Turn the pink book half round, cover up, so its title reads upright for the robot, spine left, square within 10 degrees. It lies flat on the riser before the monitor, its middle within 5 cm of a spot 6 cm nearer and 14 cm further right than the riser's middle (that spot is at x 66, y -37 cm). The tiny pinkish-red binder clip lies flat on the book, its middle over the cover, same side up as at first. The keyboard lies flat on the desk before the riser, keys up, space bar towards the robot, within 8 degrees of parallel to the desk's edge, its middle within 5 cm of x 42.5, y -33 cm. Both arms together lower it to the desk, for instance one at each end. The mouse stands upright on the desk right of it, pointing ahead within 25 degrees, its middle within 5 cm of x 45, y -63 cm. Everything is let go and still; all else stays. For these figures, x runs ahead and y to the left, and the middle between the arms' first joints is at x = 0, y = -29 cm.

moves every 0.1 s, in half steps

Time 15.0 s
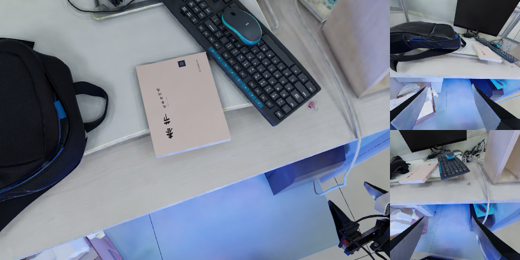C571 R572676277455539580589517542088 L444669229486531594594474523088

R499498504503498497500 L508500507501498496500
R499498508505496493500 L515500516504496491500
R498492516514492486500 L528494534507490481500
R493486523520486480500 L537488548512484473500
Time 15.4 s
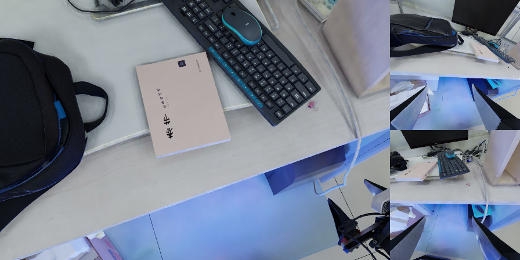C571 R572676278455540580589510545088 L450671233489534593592467523088

R494486517518488486500 L523482536512484479500
R493484519520488486500 L520476537515482478500
R493486523520486482500 L534482547514482473500
R493484523520486482500 L536478548516484474500
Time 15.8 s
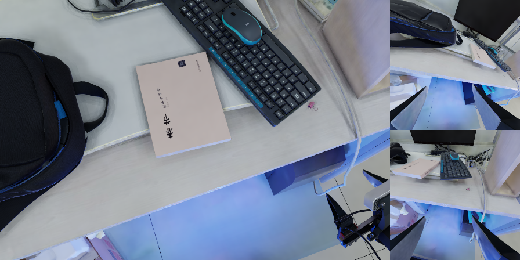C571 R572676282453538580586497551088 L457672240486534593585455529088

R493478525524484481500 L535468549520482469500
R492478527526482478500 L542472554519482467500
R493478523524484481500 L537478548516484470500
R491474524524484481500 L536478548516482470500
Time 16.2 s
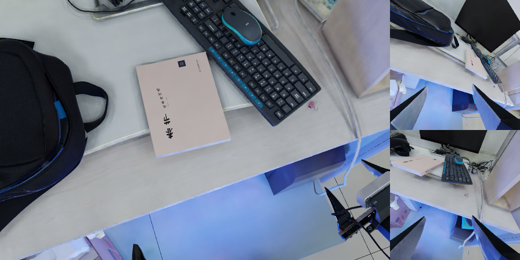C571 R571675286451535580579481558088 L465670249483530594573440533088

R492476527525484479500 L543482550516482468500
R493476525524486481500 L539486545513486471500
R493476525527486480500 L537484544513486471500
R492476527526484478500 L543488550512484468500
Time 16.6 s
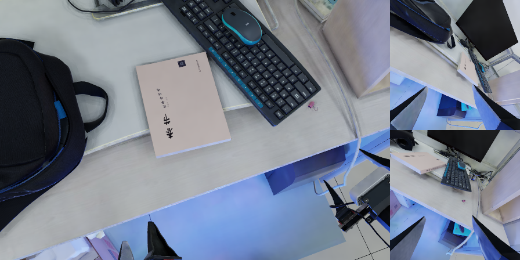C571 R570673290449533579571464561088 L474669259480527594559426534088

R493478523524486481500 L540490543511486472500
R493478523524484481500 L538490542511484470500
R493480525525482479500 L542492548512484468500
R492480522522484481500 L540492543511486472500
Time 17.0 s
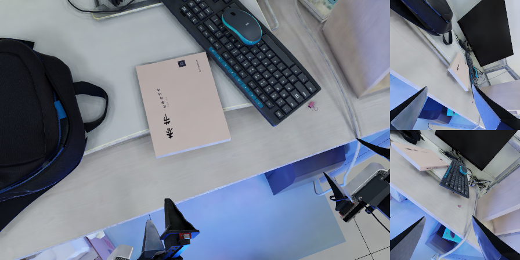C571 R570672294446531578560449562088 L483668268477526594542415533088

R492480522523486479500 L540492541511486472500
R493480525524484477500 L543494546509484469500
R493482523522486481500 L539498538507486475500
R493482523522484481500 L539498538507486475500
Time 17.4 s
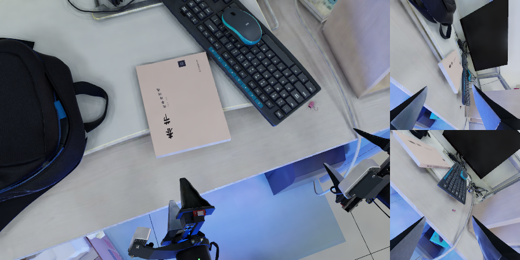C571 R569671299443530577547435560088 L491667277474525593524408531088

R493482525523484479500 L543498544509486471500
R492484521522486482500 L538498540505488474500
R492484522523484479500 L538498540505486474500
R492482527524482475500 L541498543508484473500
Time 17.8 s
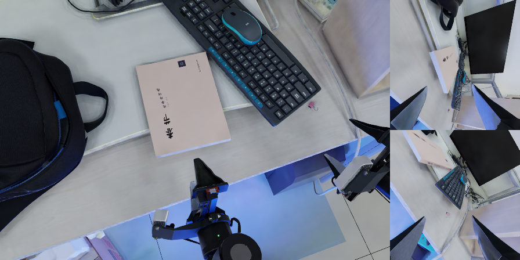C571 R568669303440528575533423555088 L500667286472525593505404527088

R495484519520486482500 L530500528505490481500
R495488519520484480500 L518498515503492486500
R493488525524482475500 L514496514502492488500
R492484531528480470500 L510498508503494493500
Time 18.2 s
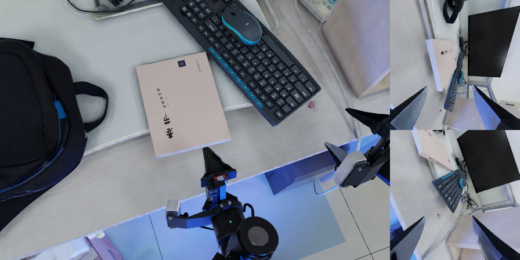C571 R568667308437528573516413547088 L504668291471526592495403525088

R491484531529478468500
R491486529528480472500 L499496497
R492490522523482474500 L499494497
R494492517519484479500 L499494497
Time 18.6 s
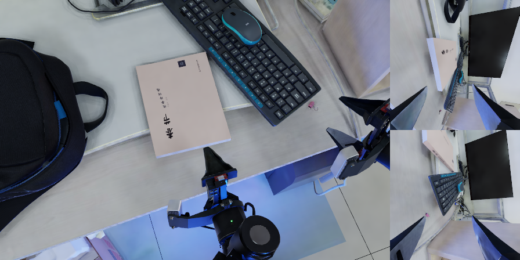C571 R567665314434528570496406534088 L504668291470526592494403525088

R495492513515486484500 L499494497
R496494511514488486500 L499494497
R495494513514490486500 L499494497
R496494511511490489500 L498496499
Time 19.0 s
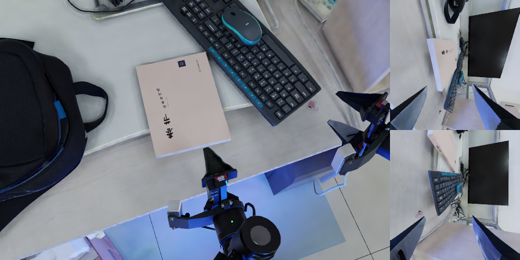C571 R566665317433529568485404526088 L504668291470526592494403525088

R495494509508492490500
R495494507507492492500
R497496503506494496500
R496496499
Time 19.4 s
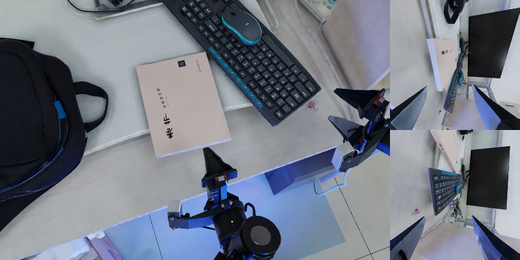C571 R566665318432530567480404522088 L504668290469526592494403525088

R496496499
R496496499
R496494499
R496494499
R498494499
R498494499
R496494499
R496494499
R496494499
R498494499
R498494499
R498496499
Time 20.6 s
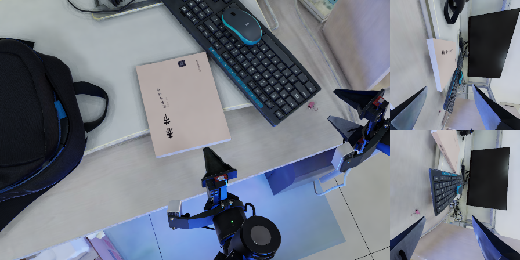C571 R566665318432529567480404522088 L504668291469525592494403525088

R498496499
R492508504 L502508507500498500500
R488522510504498501500 L501518513502496501500
R480542520507500505500 L501536526504492501500
R472552530508502507500 L502550535503488503500
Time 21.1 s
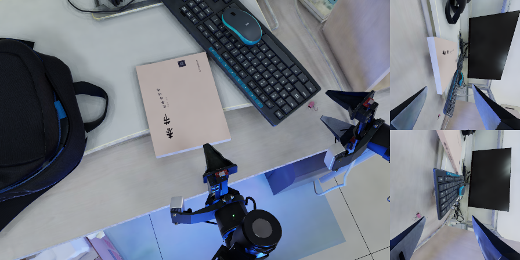C571 R563672321431528566481404521088 L504671294466524591493403523088

R477538528508502507500 L501540530503490503500
R472520534509502505500 L494536538504490501500
R462514545509502505500 L489536551506488502500
R454508549505502504500 L480530559503490503500
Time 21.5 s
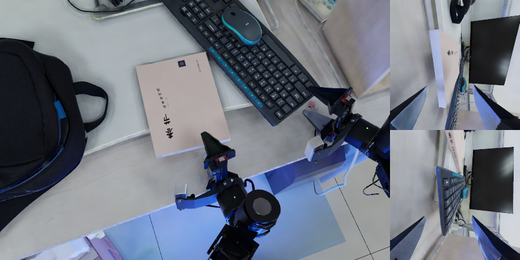C571 R557678328430524567484403517088 L503678303459521589493402520088

R457500546 L474518557501494503500
R470494534 L477506551
R481500521 L481510546497500501500
R494502511 L490514533
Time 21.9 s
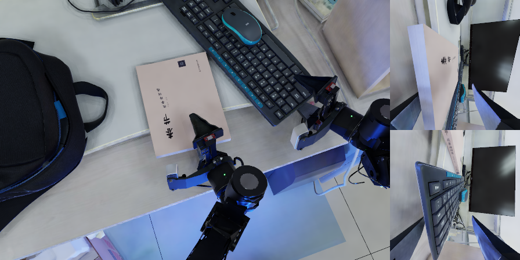C571 R551678333430522568484403516088 L497678312455519587492402518088

R498502506 L497514520
R499500502 L503514510
L505512504
R500500500500502500460 L504512501497504501460
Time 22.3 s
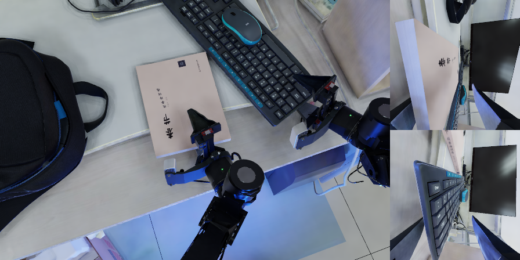C571 R551678334430523568484403516081 L497678314455520587492402518081

R500498500500502500460 L504512501497502501460
R500498500500502500460 L504512501497502501460
R500498500500502500460 L504510501499502502460
R497490501504500501460 L506502502503502499460
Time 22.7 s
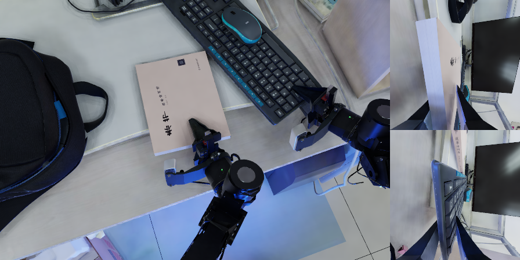C571 R552680333431525568483403519027 L497679314455521587493402520024

R496484505506500502473 L506498502503502499474
R496484505506500502474 L504506501497502501480
R496484505506500502474 L504506501497502501480
R496484505 L504506500497504501480
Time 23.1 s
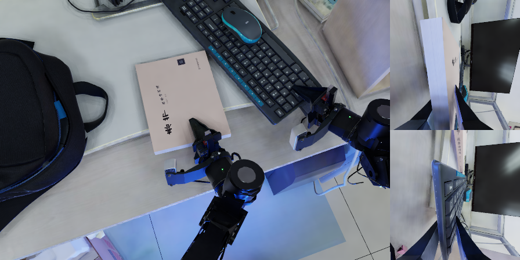C571 R552680333431525568483403519026 L497679314455520587492402519021

R496486505 L503494499503504503490
R496486505 L503484497507504505490
R497486503 L499454491516504508490
R497488503 L498424489524504511490
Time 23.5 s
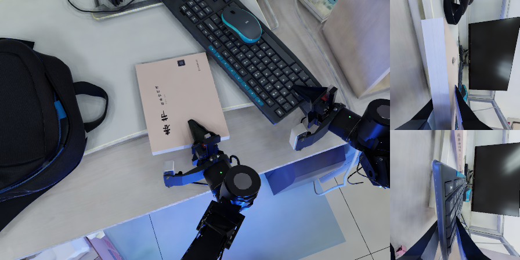C571 R552680333431525568484403519026 L496677313455515588497401515020

R497488503 L501430492521504508490
R497488503 L498424489520508503482
R497488503 L496408483523514500482
R497486503 L493392485528516500482
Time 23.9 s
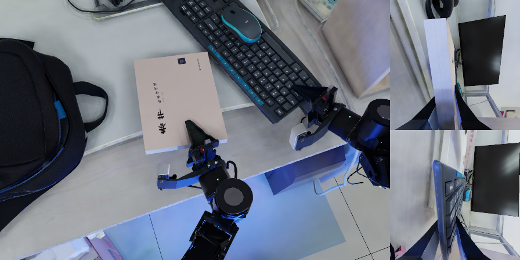C571 R551679333431524568484403518026 L494668310460507591505401510019

R499490504 L490386481527526495490
R499492502 L488394476521534495490
R499492502 L494414483517530494490
R499492502 L500426483515536493490
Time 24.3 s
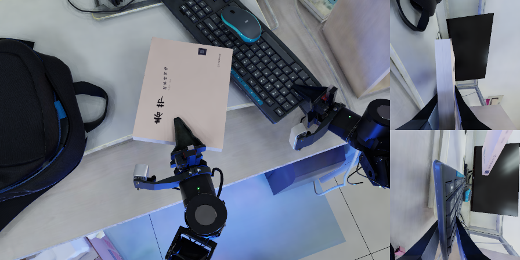C571 R551679333431524568484403518026 L490655306474503596505400504019

R499492502 L502438477513544494490
R499492502 L497442475514548492490
R499492502 L492438476514546490490
R499494502 L497438475512548490490
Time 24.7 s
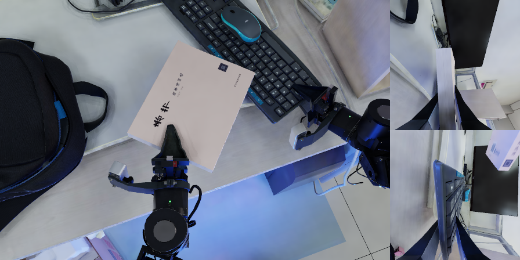C571 R551679333431524569484403517026 L487651301500505600506400505019

R499496502 L502438473512550490490
L504440472512552490490
L503440469514552490490
L501440468514550492490
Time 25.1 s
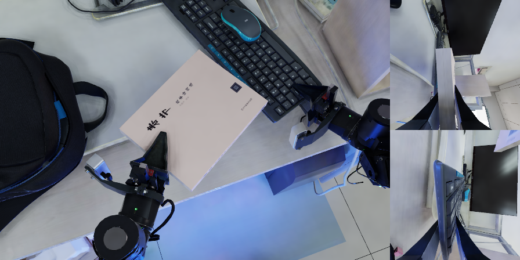C571 R551678334431523569484403517025 L485647296529506596503400505019

L501438468514550492490
L503442469513552494490
L504446467513552494490
L504446467512552496490
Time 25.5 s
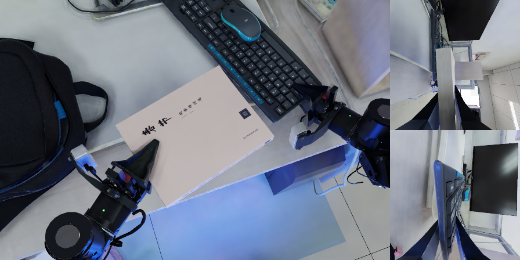C571 R551678334431523569484403517025 L483643291555505584500400506019

L503446469512552496490
L502450471512550496490
L504460474510544497490
L505474476507536498490
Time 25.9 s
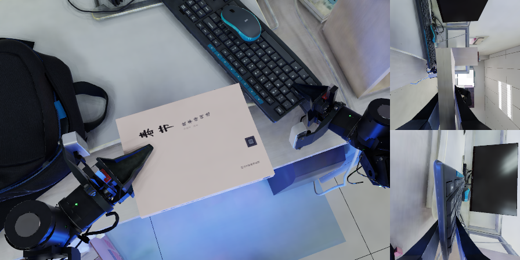C571 R551678334431523569484403517025 L481638287575501567498400504019

L503478480506530500490
L503476482506530500490
L500476483506530500490
L500482483506526500490
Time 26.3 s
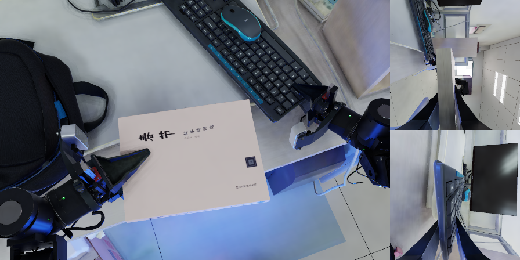C571 R551678334431523569484403517025 L481635285584500554498400503019

L502486484504520500490
L504488489504514500490
L504490495504508500490
L503490497504506500490
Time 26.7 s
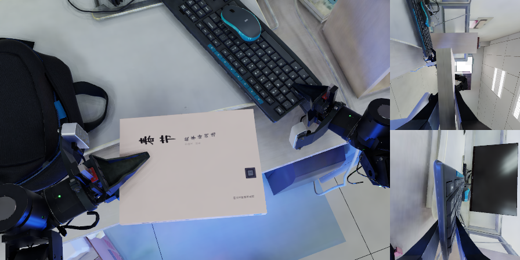C571 R551678334431523569484403517025 L481635284587500549498400504019

L503490497504504500490
L503488497504504500490
L503490497506504500490
L503488497506504500490
L503488497506504500490
L503490497506504500490
L503488497506504500490
L503490497506504500490
L503490497506504500490
L503490497506504500490
R500492500504500501490 L503490497504504500490
R499484502507500503490 L503490497504504500490
R499466502514498508490 L501490496
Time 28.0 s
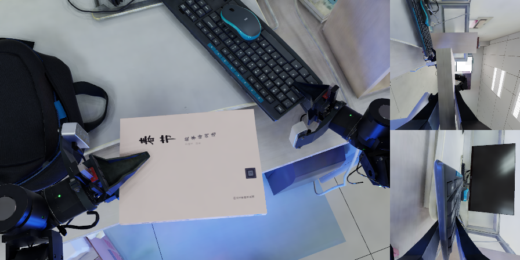C571 R551676334431520570486402514024 L481635284587500549498400503019

R499452502520498510490 L501492496
R498436499527498512490 L503492499
R497424497532496516478 L503492499
R500412494534496517479 L503492499
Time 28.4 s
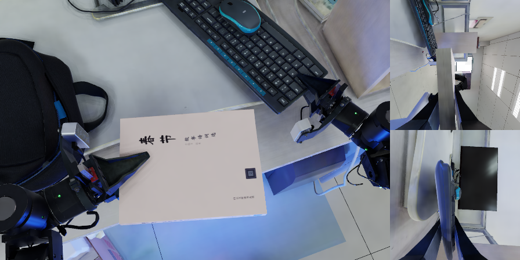C571 R551668335430507572492400502022 L481635284587500549498400503019

R502402490537494516479 L501492498
R504380484544494519490 L503492499
R506366479546496519490 L503492499
R504370472544502521477 L503492499
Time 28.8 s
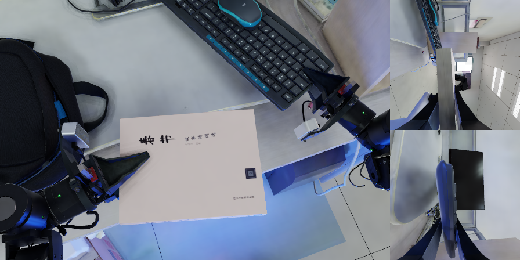C571 R551657333429493570500400491025 L481635284587500549498400503019

R504368467544510521477 L503492497
R500388461535520522475 L503492497
R497394456529528524474 L501494498
R498400454526534527473 L501494498
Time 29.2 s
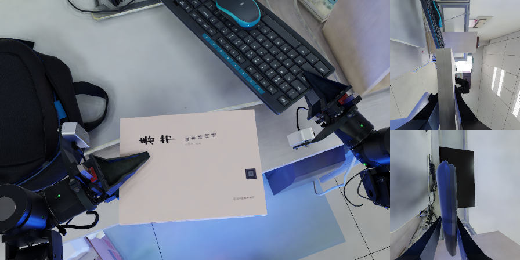C571 R547649326435486575506401486029 L481634283588499548498400503019

R502402454523540530472 L503494499
R506406455523544530472 L501494498
R512408456520546531490 L501494498
R514422458517546528490 L501494498
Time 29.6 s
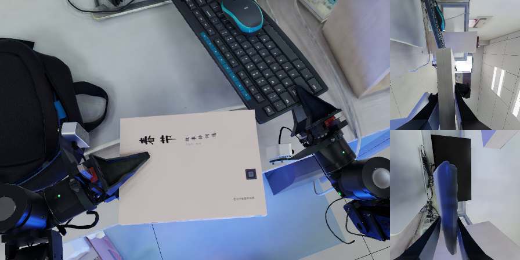C571 R542645317453483586509402485030 L481634283588499548498400503019

R514434458514546526490 L501496498
R505460459507542522490 L501494498
R497480456501538520490 L501496498
R488492457500534517490 L500496500
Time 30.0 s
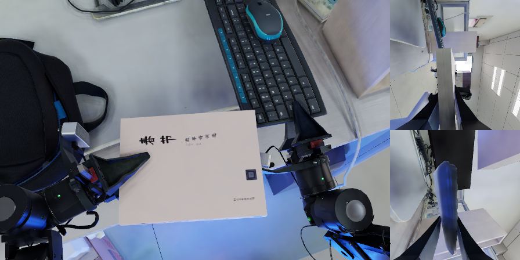C571 R540646309477485596507401486030 L481634283588499548498400502019

R485498460498532516490 L500496500
R487498461496534518490 L500496500
R487500461495534519490
R486512465494530517490
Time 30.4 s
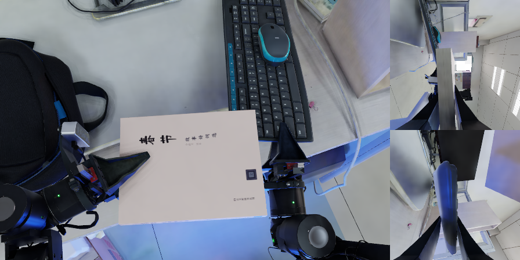C571 R536651301499491600506401491030 L481634283588499548498400502019

R483524470491524514490
R486534480490516509490
R490546488490510505490
R496562494489506496490
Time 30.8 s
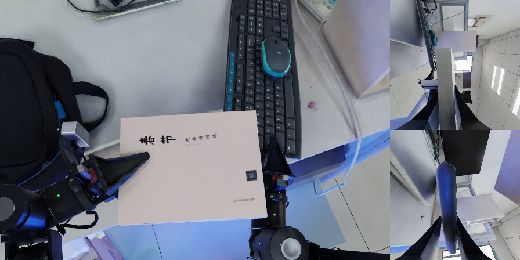C571 R532658297508497600509400496027 L481634283588499547498400502019

R502566501489504494473
R505564504489502496474
R505560504487502495475
R507556503486502492477
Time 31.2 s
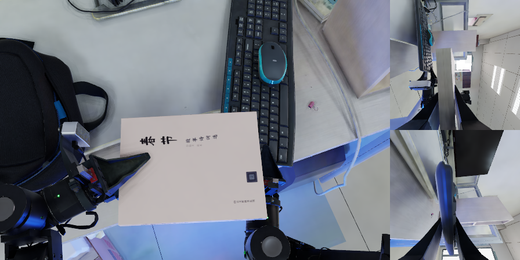C571 R531668297508504600506400503023 L481634283588499547498400502019

R510556502486502491478
R510548502486502491478
R512540502488502491490
R512530502490504492490
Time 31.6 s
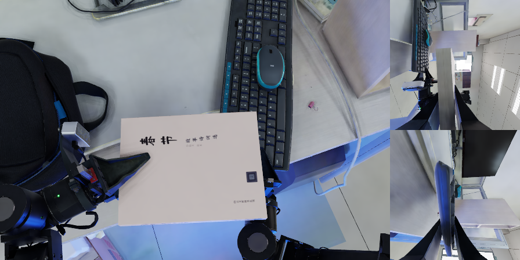C571 R531674296507510599504401509021 L481634283588499547498400502019

R514528503491502490490
R514522503493502491540
R514518503495502492540
R514512503498504493540
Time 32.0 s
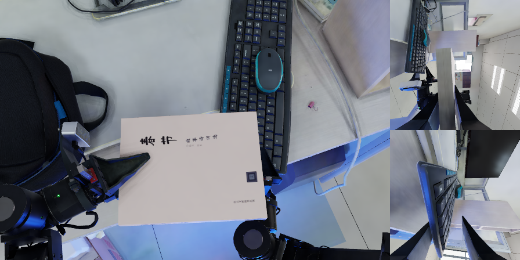C571 R531677297507513599501401513057 L481634283588499547498400502019

R515506501500506496538
R515506501500506496524
R515508499498504495511
R515510499498504495500
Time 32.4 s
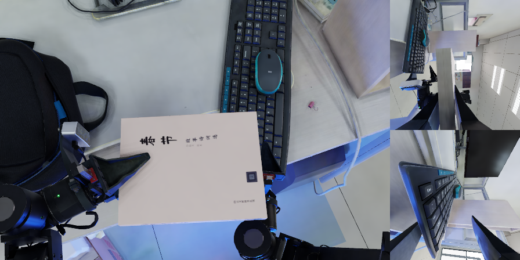C571 R531676297507512599502401512087 L481634283588499547498400502019

R515510499498504495500
R513512499498504493500
R518512487496500492500
R519512477496496492500
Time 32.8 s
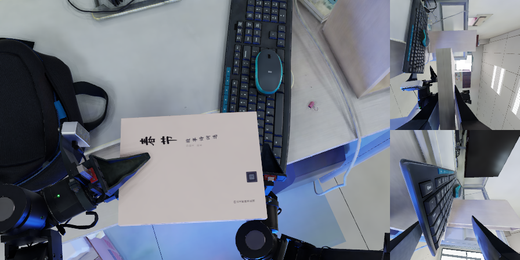C571 R532676296507512599502401512087 L481634283588499547498400502019

R523510455495484492500
R527508440494474493500
R527496446496466494500
R523486462496462494500
